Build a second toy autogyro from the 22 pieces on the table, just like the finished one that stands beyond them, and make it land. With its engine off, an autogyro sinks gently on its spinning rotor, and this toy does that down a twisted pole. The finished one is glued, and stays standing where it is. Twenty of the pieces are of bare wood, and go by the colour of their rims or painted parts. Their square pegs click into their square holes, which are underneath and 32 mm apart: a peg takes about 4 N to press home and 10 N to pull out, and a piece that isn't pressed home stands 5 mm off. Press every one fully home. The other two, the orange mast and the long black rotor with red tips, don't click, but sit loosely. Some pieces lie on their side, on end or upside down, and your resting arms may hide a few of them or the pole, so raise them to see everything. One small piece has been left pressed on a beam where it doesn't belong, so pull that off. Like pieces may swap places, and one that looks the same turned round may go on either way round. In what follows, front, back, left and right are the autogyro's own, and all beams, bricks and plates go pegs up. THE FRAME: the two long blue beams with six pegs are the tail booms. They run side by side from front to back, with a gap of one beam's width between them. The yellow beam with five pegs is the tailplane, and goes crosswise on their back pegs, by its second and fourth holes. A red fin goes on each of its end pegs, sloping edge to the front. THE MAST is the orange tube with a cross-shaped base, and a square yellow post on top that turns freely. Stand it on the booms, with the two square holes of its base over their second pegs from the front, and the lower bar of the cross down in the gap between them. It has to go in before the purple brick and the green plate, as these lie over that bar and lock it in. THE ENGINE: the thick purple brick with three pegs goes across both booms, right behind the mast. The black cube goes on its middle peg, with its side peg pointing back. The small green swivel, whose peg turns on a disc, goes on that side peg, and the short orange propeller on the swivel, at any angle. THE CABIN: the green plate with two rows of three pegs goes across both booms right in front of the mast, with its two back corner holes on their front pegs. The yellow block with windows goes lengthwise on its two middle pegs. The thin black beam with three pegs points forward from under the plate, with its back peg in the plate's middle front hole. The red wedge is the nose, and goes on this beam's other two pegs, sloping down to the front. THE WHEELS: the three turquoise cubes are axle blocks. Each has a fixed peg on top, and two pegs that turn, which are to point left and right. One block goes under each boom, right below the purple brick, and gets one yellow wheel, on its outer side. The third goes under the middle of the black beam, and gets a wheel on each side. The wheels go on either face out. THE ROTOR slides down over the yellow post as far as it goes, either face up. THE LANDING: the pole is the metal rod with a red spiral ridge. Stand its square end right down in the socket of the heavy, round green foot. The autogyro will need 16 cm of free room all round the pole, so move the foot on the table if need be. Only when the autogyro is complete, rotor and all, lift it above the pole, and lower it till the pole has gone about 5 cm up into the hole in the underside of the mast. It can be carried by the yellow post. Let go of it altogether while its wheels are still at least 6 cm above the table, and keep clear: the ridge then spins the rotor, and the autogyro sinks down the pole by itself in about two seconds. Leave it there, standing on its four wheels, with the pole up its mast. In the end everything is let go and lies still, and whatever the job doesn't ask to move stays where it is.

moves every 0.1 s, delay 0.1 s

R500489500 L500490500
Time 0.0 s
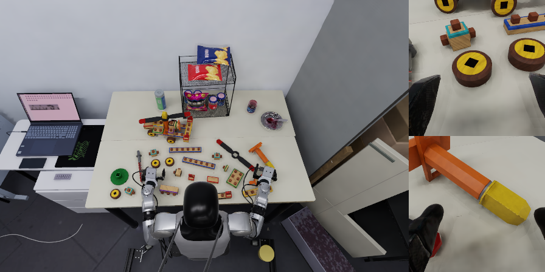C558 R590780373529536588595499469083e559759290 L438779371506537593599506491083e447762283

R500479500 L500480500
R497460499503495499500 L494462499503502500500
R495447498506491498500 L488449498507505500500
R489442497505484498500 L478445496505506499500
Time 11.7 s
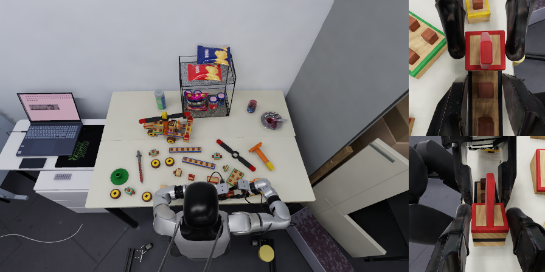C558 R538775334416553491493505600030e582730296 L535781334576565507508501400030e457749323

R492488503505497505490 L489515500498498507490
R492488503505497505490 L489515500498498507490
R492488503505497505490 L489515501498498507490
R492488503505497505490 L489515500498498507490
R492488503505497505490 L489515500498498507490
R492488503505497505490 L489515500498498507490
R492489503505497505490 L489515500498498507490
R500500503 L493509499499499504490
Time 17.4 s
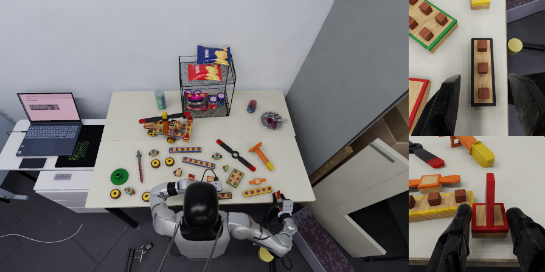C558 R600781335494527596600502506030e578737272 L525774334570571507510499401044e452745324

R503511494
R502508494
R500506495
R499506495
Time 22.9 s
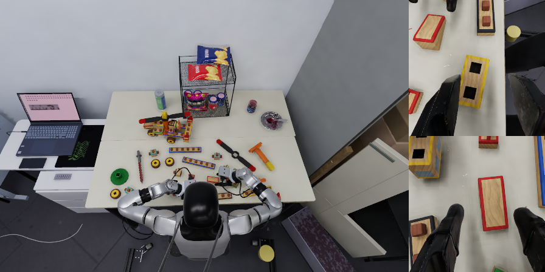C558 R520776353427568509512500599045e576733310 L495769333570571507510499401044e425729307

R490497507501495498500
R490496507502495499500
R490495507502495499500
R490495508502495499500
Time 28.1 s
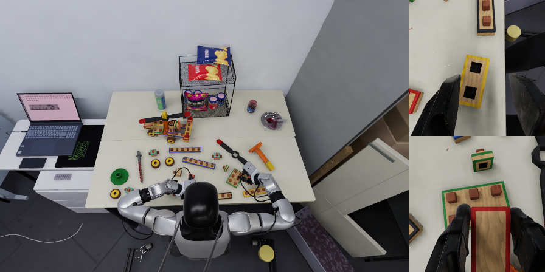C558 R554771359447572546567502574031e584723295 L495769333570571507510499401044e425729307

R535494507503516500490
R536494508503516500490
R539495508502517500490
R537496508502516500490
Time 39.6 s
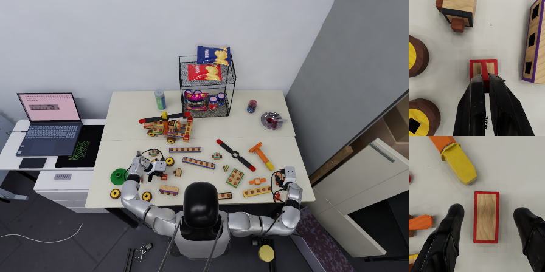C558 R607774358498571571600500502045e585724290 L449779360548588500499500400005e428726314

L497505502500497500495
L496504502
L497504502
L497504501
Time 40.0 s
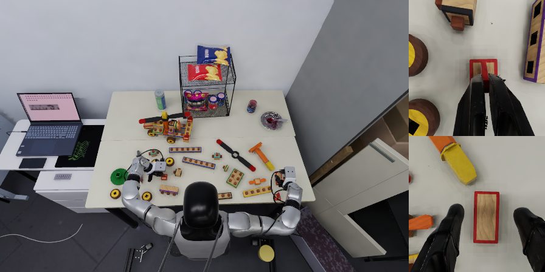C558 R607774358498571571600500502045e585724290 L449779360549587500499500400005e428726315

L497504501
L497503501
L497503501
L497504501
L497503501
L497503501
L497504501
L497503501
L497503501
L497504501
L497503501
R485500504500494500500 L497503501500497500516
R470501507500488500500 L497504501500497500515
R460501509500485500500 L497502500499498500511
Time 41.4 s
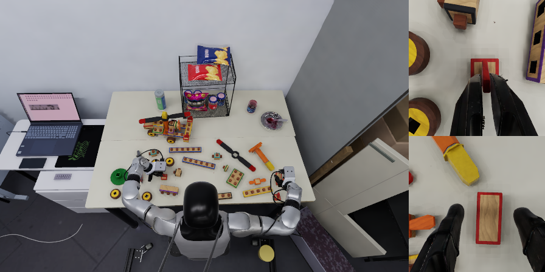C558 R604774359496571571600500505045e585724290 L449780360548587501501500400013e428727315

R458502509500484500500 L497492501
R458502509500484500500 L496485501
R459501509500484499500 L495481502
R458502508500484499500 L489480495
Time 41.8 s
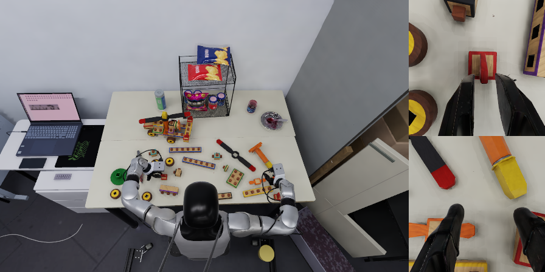C558 R590773362482570569597501524045e585723290 L447779360548588500503499400019e427726314

R457503507499483500500 L482481488
R458503508499484500500 L480481484
R458504507499484500500 L481493480
R458505506499484500500 L479503476
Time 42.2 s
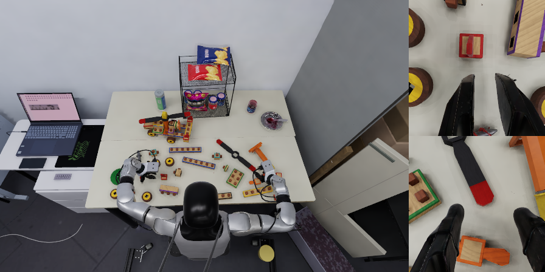C558 R576773366470570565591500542045e584725293 L439774355547588501504499400019e425722310

R458505506499484500500 L478508474
R458504506499484499500 L486503485
R457504506499483499500 L494498496
R458504506499483499500 L498497502
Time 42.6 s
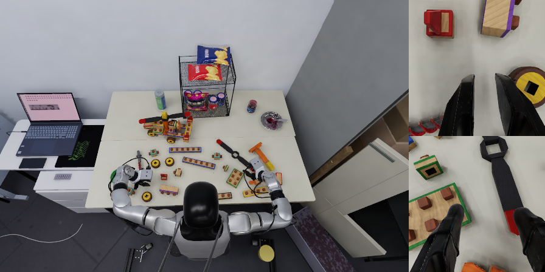C558 R562773369458569559581500558045e583727299 L434777347549587499502498400019e422722305

R458504506499483500500 L498497501
R458504506499484499500 L498497501
R459504506499484499500 L499498501
R460504506499484499500 L499498501
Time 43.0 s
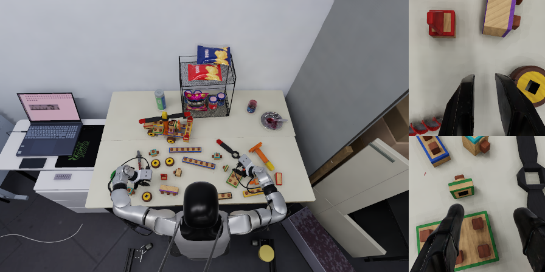C558 R547774371447569549568500573045e579731306 L433776347549587500502499400019e422722305

R459503507499484499500 L499499500e500494502
R460503507499484499500 Le500494502
R460503507500484499500
R460503507500484499500 L499503497
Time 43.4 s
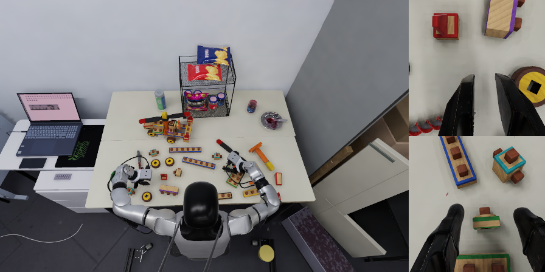C558 R533774374439570538553501585045e574733314 L434775347549587501502500400019e422720305

R461501507501484499500
R473500505501489499500
R478500504501491499500
R478499504501491499500
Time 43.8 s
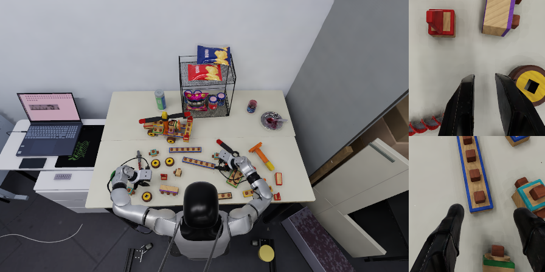C558 R522775376434570528540501592045e567734321 L433776347549587500502499400019e422721305

R476497505501491500500
R480498504501492499500
R483498503501493500500
R485497503501494500500
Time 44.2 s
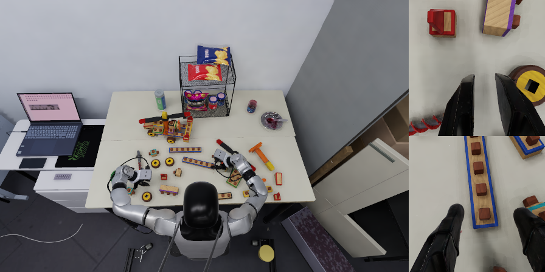C558 R516776377432570522533502594045e563735325 L433776347549587501502499400019e422720305

R486497503501494500500
R485496503502494500500
R485496502502494500500
R485496502502495500500
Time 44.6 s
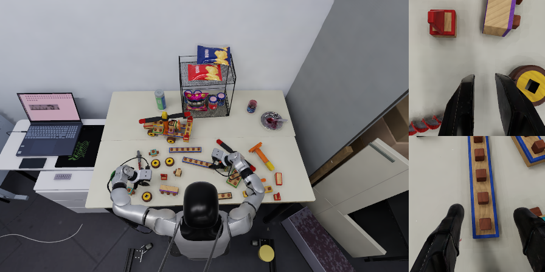C558 R514776378431570519529502596045e561734327 L433776347549587501502500400019e422720305

R488496502501496500500
R491496501501497500500
R493496500502497500500
R492495500502497500500
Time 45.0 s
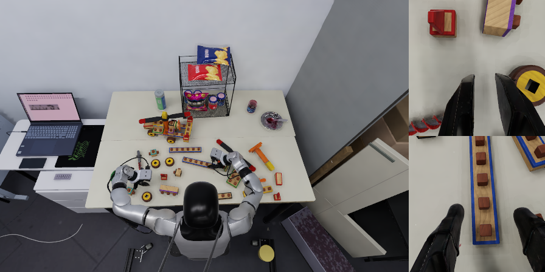C558 R512776378431570518527502596045e559734328 L433776347549587501502500400019e422720305

R492495500502497500500
R493496500
R494496500
R496497500
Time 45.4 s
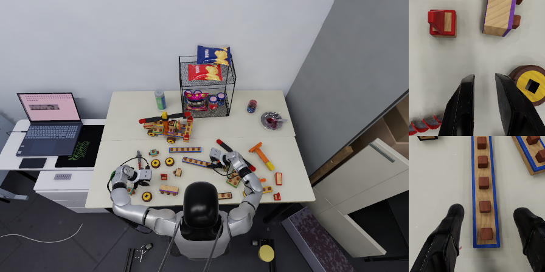C558 R511776378431570518526501597045e559734328 L433776347549587501502500400019e422720305

R498499500
hold
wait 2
R497505501
R494510501500499500500
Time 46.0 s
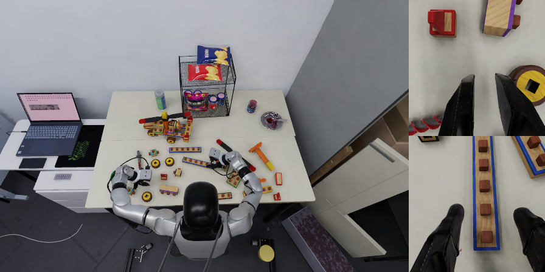C558 R510775378431570517525501597045e558734328 L433776347549587501502500400019e422720305

R493516502
R493519503
R494518503
R496518503
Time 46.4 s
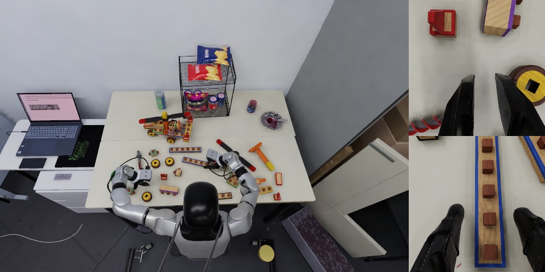C558 R506780378430569516523501597045e555736329 L433776347549587501502500400019e422720305

R498514502
R499511501
R500507501
R501505500
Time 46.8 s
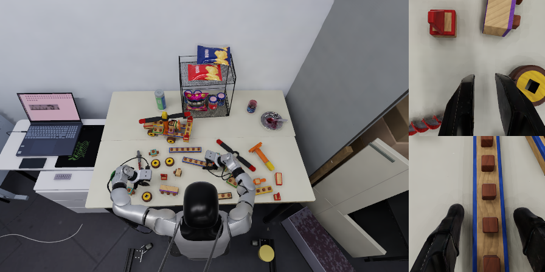C558 R505784379430570516523501597045e551738329 L433776347549587501502500400019e422720305

R501503500500500499460
R501502499500499500460
R501502499500499500470
R501503499499500499473
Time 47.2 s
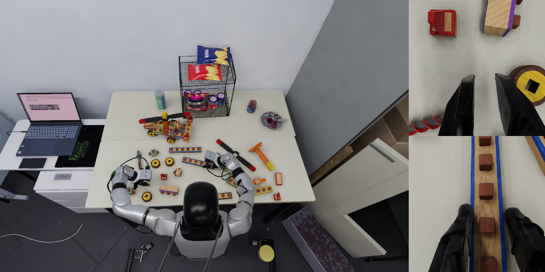C558 R505784379430569517523500597025e551738330 L433776347549587501502500400019e422720305

R501503498499500499478
R501503498499500499478
R501503498499500499478
R501494499
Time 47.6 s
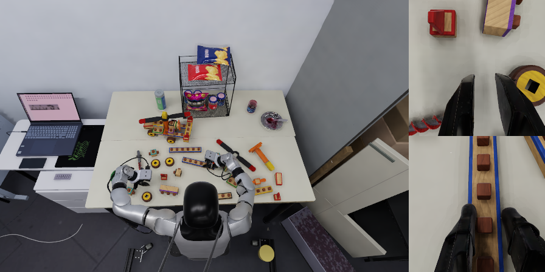C558 R505784380430569517523500597022e551738330 L433776347549587501502500400019e422720305

R501484498
R504477491500493501490
R506472485503486504490
R508478477504482504490
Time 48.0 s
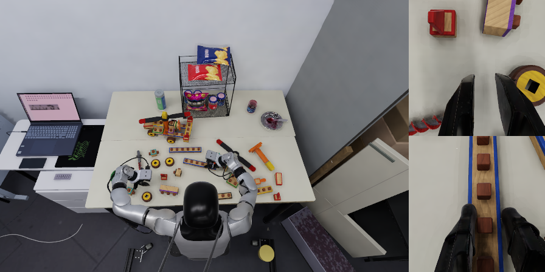C558 R508781377432572513520501598022e554736329 L433776347549587501502500400019e422720305

R509487473503482503490
R507492476502485502490
R504499485502491502490
R502505492501495502490
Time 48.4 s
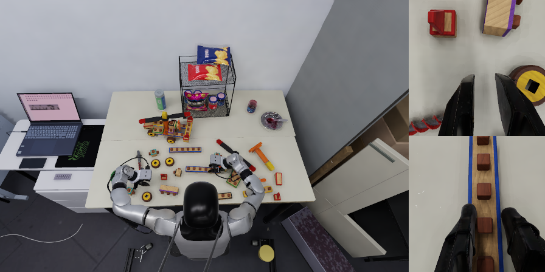C558 R512779369429571501502500600022e561735326 L433776347549587501502500400019e422720305

R502508495
R503507498
R502505499
R502503500502499501490
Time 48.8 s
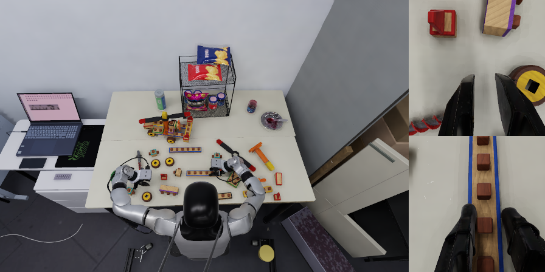C558 R513783365429570498498501600022e562737324 L433776347549587501502500400019e422720305

R501503500
R501503500
R501504500501500501490
R501503500
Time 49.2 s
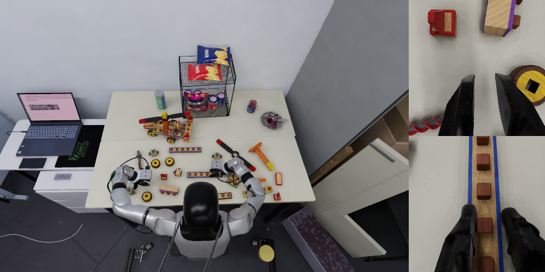C558 R513784365429570497497500600022e562738324 L433776347549587501502500400019e422720305

R501503500
R501503500
R501503500
R501503500
R501503500
R501503500
R501503500
R501503500
R501503500
R501503500
R501503500
R501503500
R501503500
R501495500
R501487500
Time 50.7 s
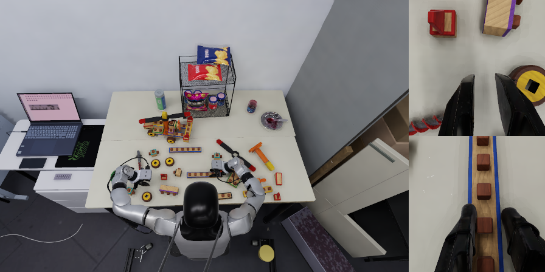C558 R513784365429570497496500600022e562738324 L433776347549587501502500400019e422720305

R509474496500498501490
R516462494502494503490
R523463492503493505529
R526470490503494505529
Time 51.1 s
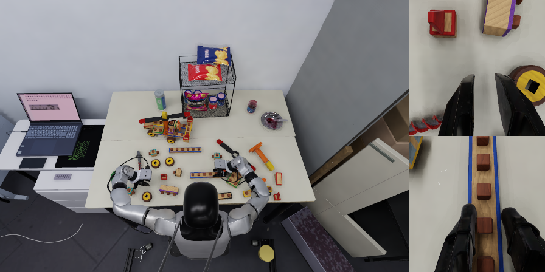C558 R519778362430571495494501600024e566734322 L433776347549587501502500400019e422720305

R525478491503496504522
R527484490502498503500
R528488490502500502500
R528490491502502502500
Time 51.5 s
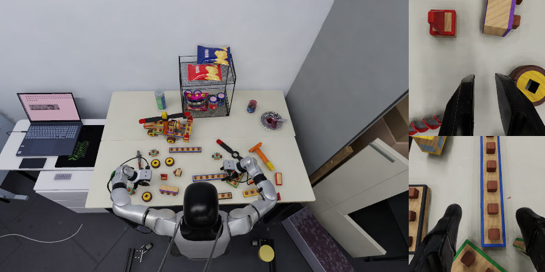C558 R529773358430571492490501599049e573731317 L433776347549587501502500400019e422720305

R517491496502501502500
R513491498502502502500
R514492498502503502500
R516493497502504502500
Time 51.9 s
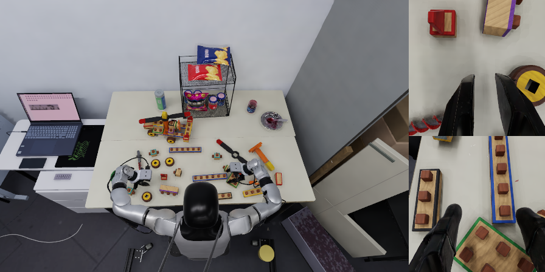C558 R536772355430571493492501600049e576729313 L433776347549587501502500400019e422720305

R512493499502503502500
R510493500502502502500
R509493501502502501500
R510493501502503501500
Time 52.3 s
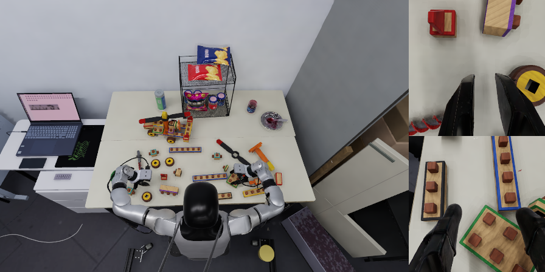C558 R540772353429570495494502600049e578728311 L433776347549587501502500400019e422720305

R510493500502503501500
R509493500502503501500
R506494501502502502500
R504494503502501502500
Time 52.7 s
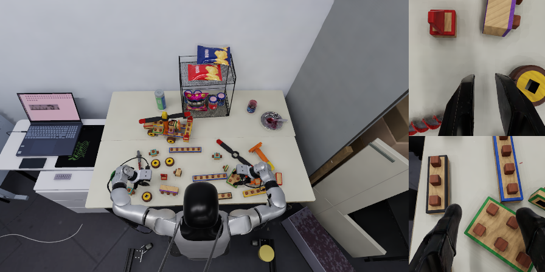C558 R543772352430571496496502600049e579727309 L433776347549587501502500400019e422720305

R502494504e501493501
R502495503e501493501
R501496502
R502497502
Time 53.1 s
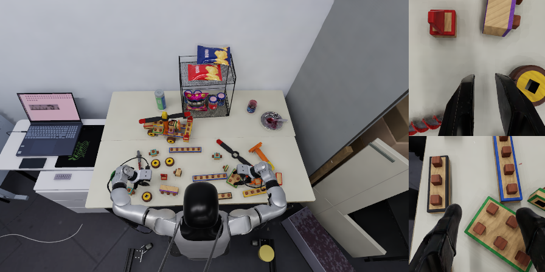C558 R544771352429570495496502600049e579726309 L433776347549587501502500400019e422720305

R502495504
R502496503
R501498502
hold
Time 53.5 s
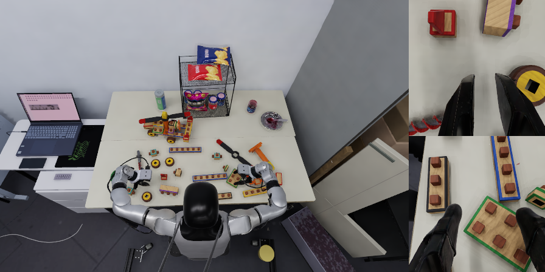C558 R544771353428570497497501600049e579726309 L433776347549587501502500400019e422720305

hold
hold
hold
Re500485504
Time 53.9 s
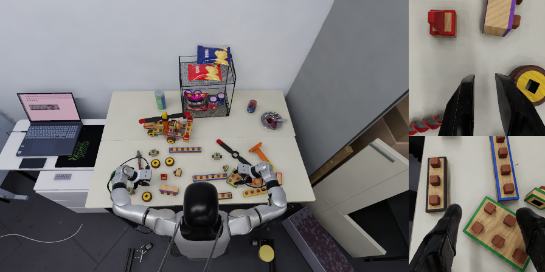C558 R544770353428570497497501600049e579725310 L433776347549587501502500400019e422720305

Re498472510
R500502497
R501508492496501500500
R503504497
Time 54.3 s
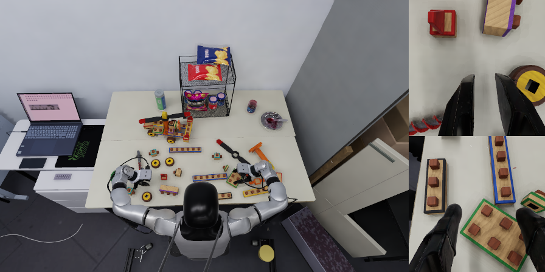C558 R543770353429570496495501600049e579719312 L433776347549587501502500400019e422720305

R502495505503502500500
R501494506503502501500
R500495504503501501500
R500497503
